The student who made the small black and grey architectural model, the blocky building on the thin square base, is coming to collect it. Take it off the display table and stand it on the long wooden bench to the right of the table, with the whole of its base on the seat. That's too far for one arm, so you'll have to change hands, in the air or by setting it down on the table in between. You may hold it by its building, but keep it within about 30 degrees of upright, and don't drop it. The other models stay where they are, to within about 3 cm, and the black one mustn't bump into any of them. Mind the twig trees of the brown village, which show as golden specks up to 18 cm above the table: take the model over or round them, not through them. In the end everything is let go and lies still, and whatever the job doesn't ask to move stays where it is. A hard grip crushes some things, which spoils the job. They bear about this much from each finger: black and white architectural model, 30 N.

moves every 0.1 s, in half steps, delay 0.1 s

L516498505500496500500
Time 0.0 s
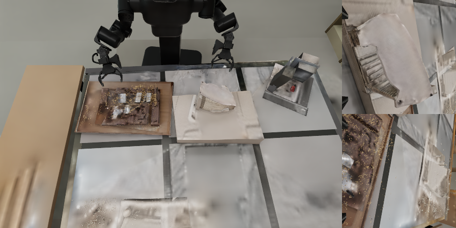C566 R411758406522558422404498472105e413751522 L578762438483561422402501522105e562731559

L531496513502492500500
L562490523504482500500
L586486531504474502500e509484511
L609482539504468502500e517482509
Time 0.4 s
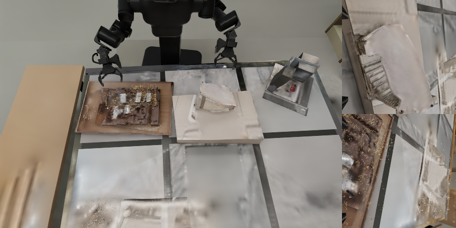C566 R411758406522558422404498472105e413751522 L588760442490561422401498511105e562731559

L625484548508466499500
L629480548506464498500
L625476544504466500500
L627478546506466502495e539504483
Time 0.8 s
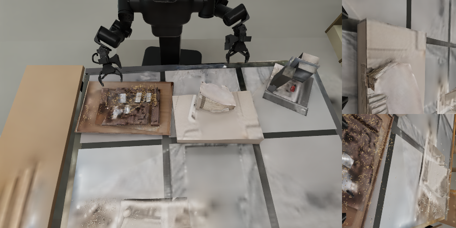C566 R411758406522558422404498472105e413751522 L612757452507565425401497488105e566731558

L627476546506464500495e548500482
L627478548506464500489
L623478546504464502491
L623478546504464502487
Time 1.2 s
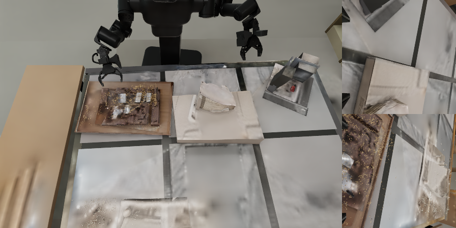C566 R411758406522558422404498472105e413751522 L636753461524569432407497464095e575731553

L623476546504466502491e560488473
L621476546504466502487e562480477
L622480550506464502491
L621482548504464502487
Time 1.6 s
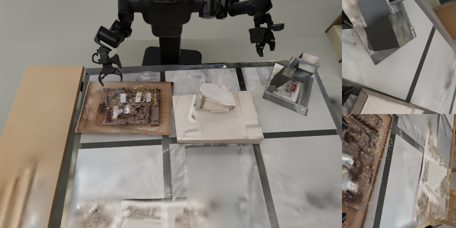C566 R411758406522558422404498472105e413751522 L661749470539572443419498442080e588729546

L621480544504466502491
L622490536504466504486e563466463
L624498526504466504490
L623514512502468504486
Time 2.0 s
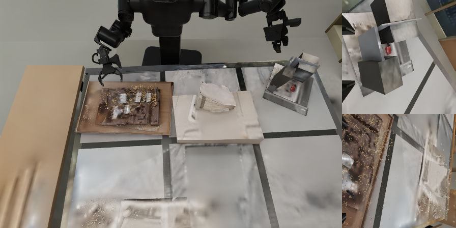C566 R411758406522558422404498472105e413751522 L686746478551574456435500424065e600725537

L621526496502470504490
L604538482502474504488
L588540473500480502492e542464451
L560536477500486502493e530468470
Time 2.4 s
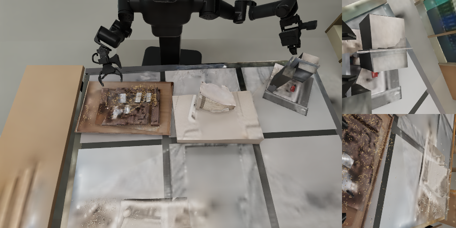C566 R411758406522558422404498472105e413751522 L708751474558574466450499413051e610719526

L541530489502490504500
L519518493
L506506496
L500502500
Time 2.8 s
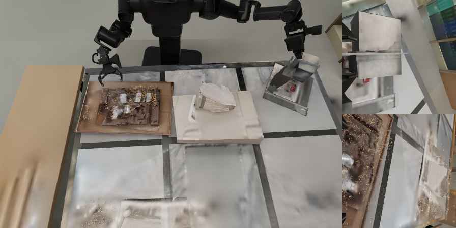C566 R411758406522558422404498472105e413751522 L713755473558576469454499411048e613716522

hold
hold
L506504498
L514510497
L525522494502498498491
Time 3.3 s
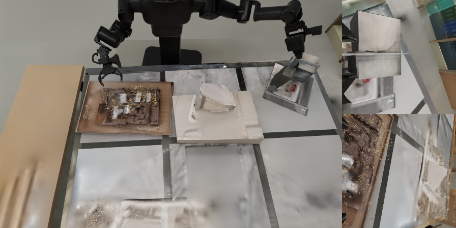C566 R411758406522558422404498472105e413751522 L715756472558576469454499411048e614715521

L533532493502498498491
L531538488500500500482
L531540488500500502486
L523534492502498502487
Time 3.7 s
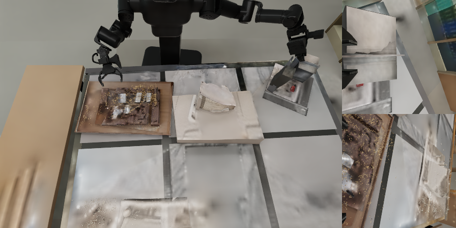C566 R411758406522558422404498472105e413751522 L721762470559575469454499411030e616713518

L514524495502498500493
L506512496500500500482
L502504498500500500484
L502498500500500500486
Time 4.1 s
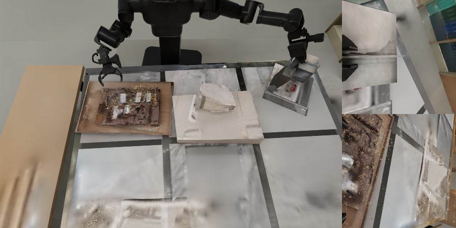C566 R411758406522558422404498472105e413751522 L723765470558575470455500411011e617711515

L500498500500500500490
L500500500500500500494
L500500500
hold
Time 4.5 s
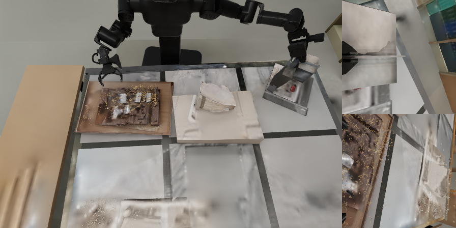C566 R411758406522558422404498472105e413751522 L723765469558575470455500411004e617711515

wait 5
L500486500
L498474498
L496446496
L496424494
L499396488
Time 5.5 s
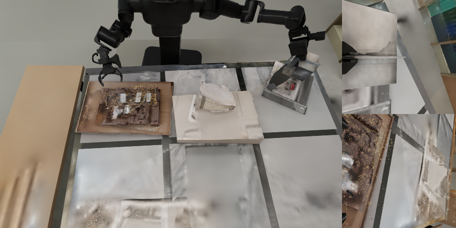C566 R411758406522558422404498472105e413751522 L721758470558577472455500411003e618709515

L497382488
L497392490
L497406490
L496432494
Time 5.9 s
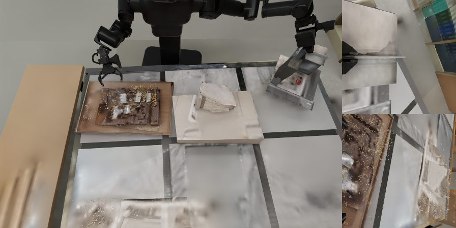C566 R411758406522558422404498472105e413751522 L720739469558576471455500411003e620703515

L500448494
L502472496
L502486496
L500494496
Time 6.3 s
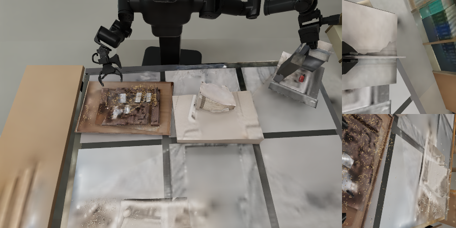C566 R411758406522558422404498472105e413751522 L720733469558576471455500411003e621700514

L500494496
L500494496
L500496496
L500496496
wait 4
R502492498 L495496488500502500498
R502486496500496500500 L490492475
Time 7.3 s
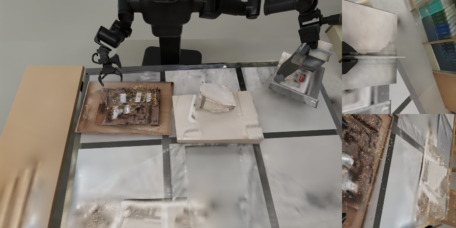C566 R411758406522559422404499472105e412751521 L720732468558575470455500411003e621700513

R507472491500492500500 L480486448500508500498
R505464488502492502500 L473482430500512500498
R507448483500492502500 L459474406500516500498
R510440479500490502500 L448468396502518500498
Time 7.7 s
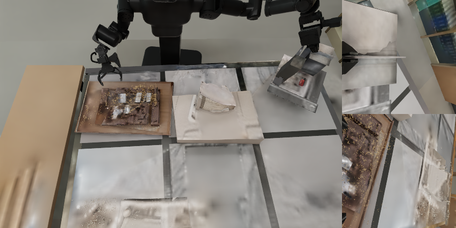C566 R412752404526560424406499467105e406750514 L715728455556575466449499414003e622698510

R512432477498488502500 L436460391502522500498e508470477
R512428475498486502500 L434456394500522500498e508464481
R512428475496482502500 L431458404502522500498
R505452482500492502500 L458480449502512500498
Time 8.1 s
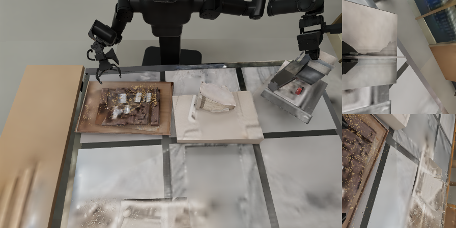C566 R416739401534560427410499457105e396747503 L701719433550575457436499423003e623693505

R503454484504496502500e390414471 L452474446502514500498
R511444485508494501500e368384465 L433466434502520500498
R507412483506490502500e360364447 L410446417500528500498
R510384481504486502500e367354431 L409446429502526498498
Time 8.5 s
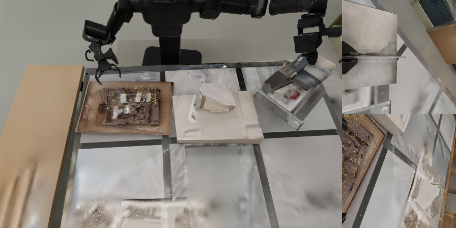C566 R417737397536561430412499453105e385738496 L688711419544575451426499433003e623688501

R512366479502484502500e380348422 L405448432502526500498
R510358477502482502500e396344425 L401450436502528500498
R508364475502484502500e413344439 L398454440502530500498
R504386472500486502494e435356461 L394460443502532500498
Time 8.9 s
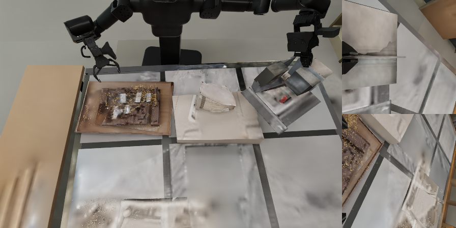C566 R421718394544563436418500443105e370718488 L667699405533575443414499449003e623680497

R504420474500488502494 L392462447502534498498
R514438479502486502491 L388470449502538498498
R518436479502484504493e474360504 L384474451502538500498
R520438479502484504492e482312531 L383480457502540500498
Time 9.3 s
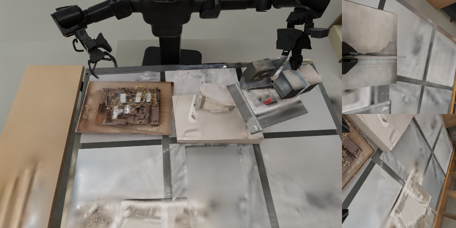C566 R424702390551563442425500434096e363691484 L644691395517575436404499473003e622672494

R518446479504484506494 L383484459502540500498
R524458482507484507492 L389490463502540498498
R528458480506484506494e544338503 L388490465500540498498
R534458481504482504492e549370492 L388492469500540500498
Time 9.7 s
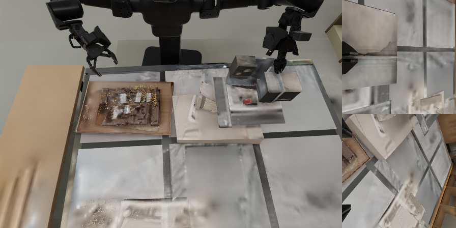C566 R431690386558564450434500425087e364660487 L620688387498576435400500503003e620665489

R528462480504482506494 L386492469500542500498
R536464481504480504492 L390494471500540500498
R542462481502480504494 L390494473500540500498
R546464482502480504492 L389496477500540500498
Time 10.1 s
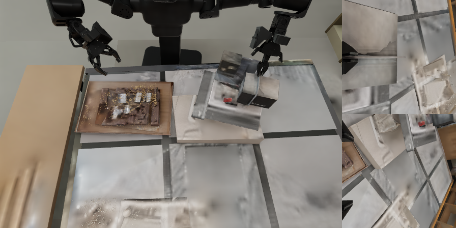C566 R438681383562567460446500416078e373642482 L596687381478576439406499533003e618660484

R548466482500480502495 L389496479500540498498
R548470482500480502493 L389498483500542500498
R547474484502480504495 L389498485500542500498
R549476486502480504493 L391500489500540500498
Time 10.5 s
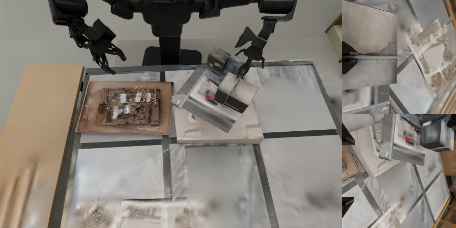C566 R448674381567568470459500409071e381634475 L572686377461576448420499560003e613654477

R551480486500478504495 L388498493500540500498
R551486488500478502492 L388500497500540500498
R553488490502480502494 L388500499500540500498
R553494490502480504492 L388502501500540500498
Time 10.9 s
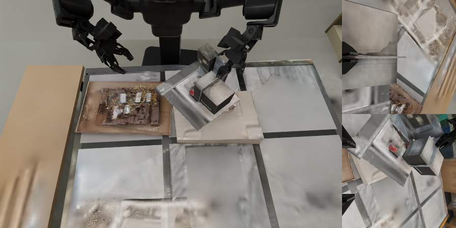C566 R458670379570569481473500404062e389630468 L548685377447576462441499581003e607649469

R557498490500478504495 L390500501500540502498
R557504492500478502493e532504456 L390500499500540502498
R557506494502480502495e532506456 L392500497500540500498
R556508498502480502493 L392500499500538500498
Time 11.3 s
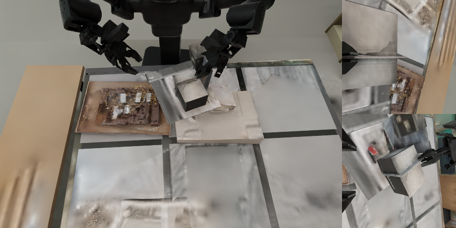C566 R469670378570570491487500401055e397629460 L524686378438576480469499595003e598646459

R556512498500482502495 L394500498500536502498
R544512498500484502495 L410498497500532502498
R536512499500486502500 L426498496500526502498
R526508498500490502500 L452498494500518502498
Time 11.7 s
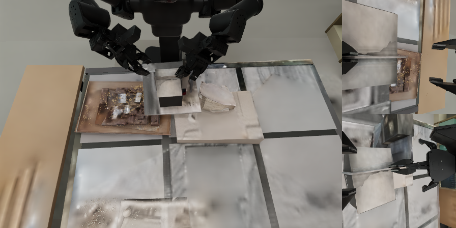C566 R478672378570571499499500400049e402630455 L504686379435576496493499600003e587644450

R522508500500492502500 L468498495500512502498
R512504499 L489498493
R504502500 L498496494
L505496492
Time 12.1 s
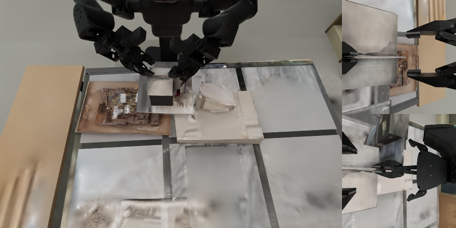C566 R481672378570572501502500400049e404630453 L499686379435576500499499600003e583644447

L504498494
L504498496
L504498496
L504498496
L504498496
L502498498
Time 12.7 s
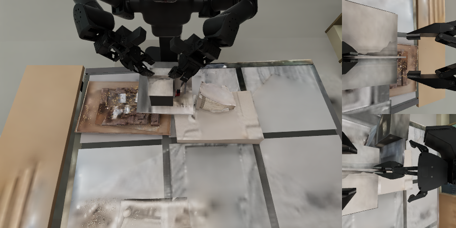C566 R481672378570572501503500400049e405630453 L500686378435576499498499600003e583644447

hold
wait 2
R508510501502500500494
R514518501502500500494
R526532502502502500487
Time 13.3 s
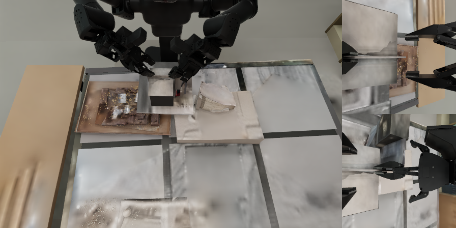C566 R482674378569572502502500400044e405630452 L500685378434576499498499600003e583644447

R536542505500502500490
R540548507502500500485
R542548507502500500490
R534538505502500500490
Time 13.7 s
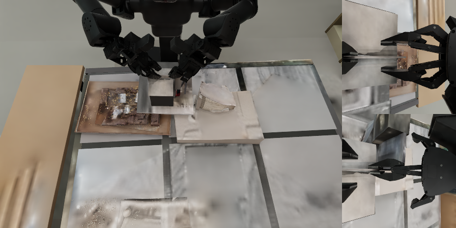C566 R489682378569572500501500400028e407632450 L500685378435576499498499600003e583644447

R526528506502498500494
R512512501500500498483
R504504502500500498484
R500500502500500500486
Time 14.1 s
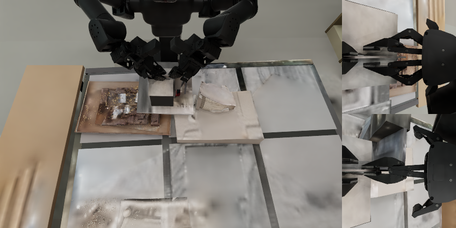C566 R492686378570572501502500400011e408632448 L500685378434576499498499600003e583644447

R500500500502500500490
R500500500502500500493
hold
hold
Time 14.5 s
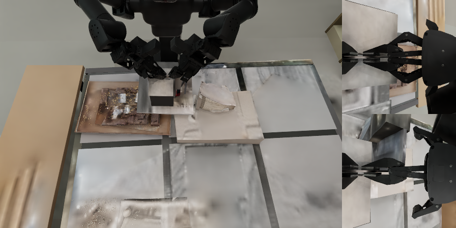C566 R492686378570572502502501400003e408633448 L500685378434576499498499600003e583644447

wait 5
L500500500500500500525
L500500500500500500525
L502502500500500498520
R504494502 L502504498500500498506
R502494502 L502504498
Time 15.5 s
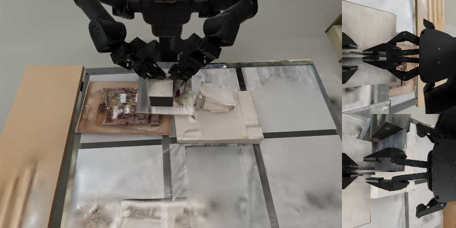C566 R492686378569572502501501400003e408633448 L500685378434575499498500600026e583644447

R502494500 L502506498
R502496500 L500504500
hold
hold
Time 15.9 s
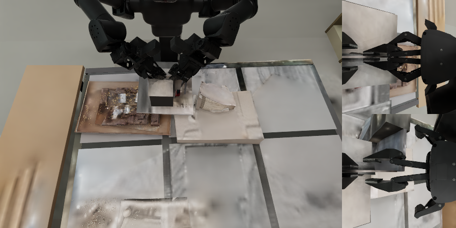C566 R492686378569572502501501400003e408633448 L500685378435576499498500600026e583644448

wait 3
L512488501
L522476500
R486502497500504500497 L544448498
R470504494500510500497 L558432499
R437510485500518500497 L564422497
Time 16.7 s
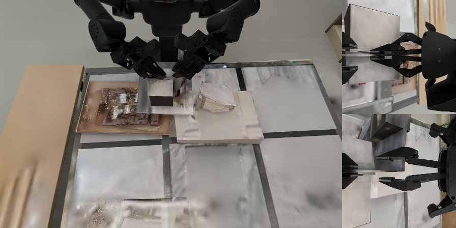C566 R490686378569572499499500400003e406633449 L507677379435576500499499600026e584642450

R417512481500524498497 L564424497
R388516473500532498497 L550440496
R370520472502536500497 L537456495
R358522471502540500497 L518478497
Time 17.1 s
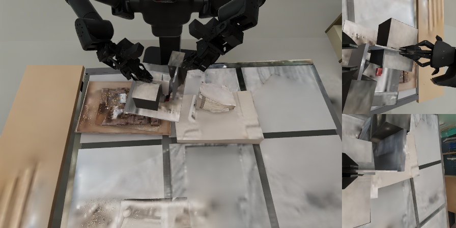C566 R470689373568572485479501402003e395635455 L517666379435576500498499600026e586639453

R356520472500542498497e422536548 L506488498
R353518476500544498497e424542550 L502496500
R357518481500544498497 L502496500
R359516483500544498497
